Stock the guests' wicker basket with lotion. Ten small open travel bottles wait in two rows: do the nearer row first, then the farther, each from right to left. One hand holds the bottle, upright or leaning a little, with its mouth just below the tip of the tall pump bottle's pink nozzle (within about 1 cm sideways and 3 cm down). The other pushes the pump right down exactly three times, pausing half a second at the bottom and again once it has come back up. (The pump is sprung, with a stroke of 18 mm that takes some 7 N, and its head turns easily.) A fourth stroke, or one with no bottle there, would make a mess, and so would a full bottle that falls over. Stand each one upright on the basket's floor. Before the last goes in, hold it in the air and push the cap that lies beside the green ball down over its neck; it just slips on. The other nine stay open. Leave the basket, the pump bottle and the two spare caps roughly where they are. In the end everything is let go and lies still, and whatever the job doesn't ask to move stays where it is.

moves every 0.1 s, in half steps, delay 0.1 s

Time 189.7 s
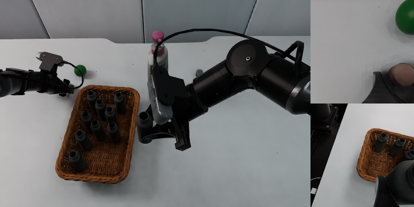C557 R494611307426565487484501599030 L423673380519582554595500467043

hold
L500500498500500500468
L500500498500500500468
L500500500500500500481
L500500500498500500490
L500500498500500500490
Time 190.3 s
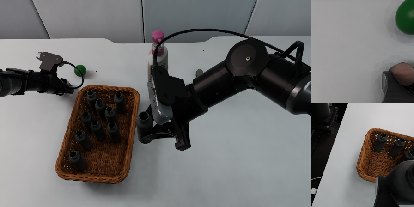C557 R494611307426565487484501599030 L423673380519582554595500467023

L500500500500500500490
L502472498504502497490
L503442495507504494490
L526410466508510488490
L548392435505516483490
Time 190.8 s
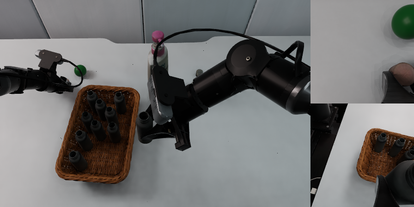C557 R494611307426565487484501599030 L424666379521580556594500465023

L564392407502520479490
L575398392499522476490
L580402385501524477490
L581402383503524477490
L582402385506526478490
